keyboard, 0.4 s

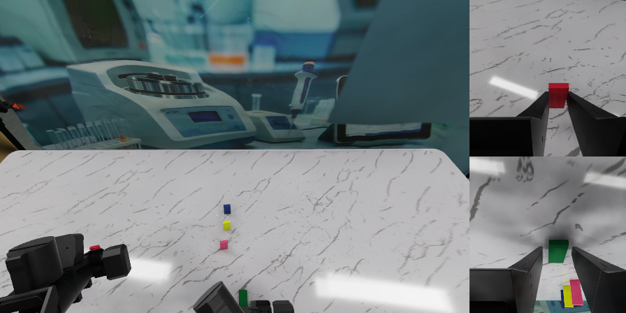R 13 604 118, -1 86 52, -100 0 -2, 31. L -328 539 207, -17 67 72, 97 0 23, 17. Camera 619, -1 72 69, 100 1 0

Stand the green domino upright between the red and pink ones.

R> a1 r1 x17 L> x4
